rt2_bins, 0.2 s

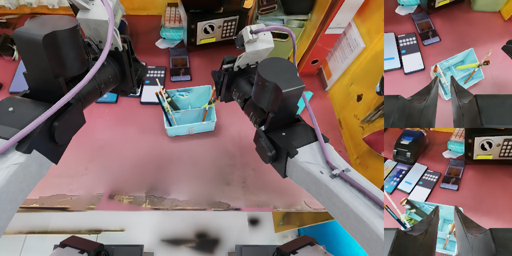R 397 -63 247, 91 39 -16, 37 -92 -13, 19. L 364 107 294, 85 -38 -36, -34 -92 18, 15. Camera 31 -1 667, 46 0 -89, 0 -100 0

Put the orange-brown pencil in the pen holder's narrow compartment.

0 122 124 130 127 130 128 199 128 128 128 128 128 128 210
